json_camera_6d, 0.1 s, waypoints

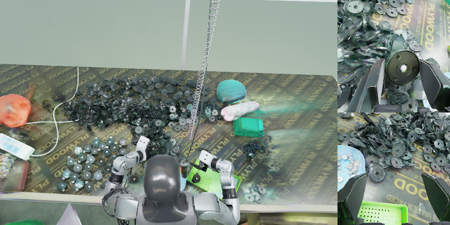R 131 221 1040, -74 -14 66, 44 -84 31, 69. L -79 187 1079, 57 -17 80, 80 31 -51, 42. Camera 1114, 1 -57 -82
{"right": {"position": [0.131, 0.221, 1.040], "rotation": [-0.507, -0.519, -0.688, 0.439, -0.843, 0.312], "gripper": 0.069}, "left": {"position": [-0.079, 0.187, 1.079], "rotation": [0.159, -0.935, -0.318, 0.804, 0.309, -0.508], "gripper": 0.042}}

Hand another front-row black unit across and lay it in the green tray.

{"right": {"position": [0.115, 0.169, 1.053], "rotation": [-0.607, -0.159, -0.778, 0.276, -0.961, -0.019], "gripper": 0.068}, "left": {"position": [0.044, 0.155, 1.079], "rotation": [0.025, -0.948, -0.318, 0.772, 0.220, -0.596], "gripper": 0.000}}
